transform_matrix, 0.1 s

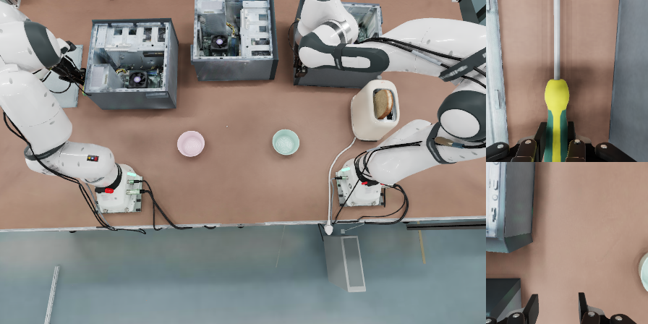R 375 -237 241, -1 -1 -100, -100 -2 1, 44. L 468 718 33, 0 -20 -98, 3 -98 20, 24. Camera -237 2 1144, 26 -2 -97, -3 -100 1
right matrix: 0.021 -1.000 -0.007 0.375 -1.000 -0.021 -0.007 -0.237 0.007 0.007 -1.000 0.241; gripper: 0.044
left matrix: 0.999 0.034 0.000 0.468 0.033 -0.979 -0.199 0.718 -0.007 0.199 -0.980 0.033; gripper: 0.024

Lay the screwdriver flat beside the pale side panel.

right matrix: 0.020 -1.000 -0.007 0.375 -1.000 -0.020 -0.009 -0.237 0.008 0.008 -1.000 0.241
left matrix: 1.000 0.025 0.000 0.481 0.024 -0.982 -0.189 0.724 -0.004 0.189 -0.982 0.029; gripper: 0.000
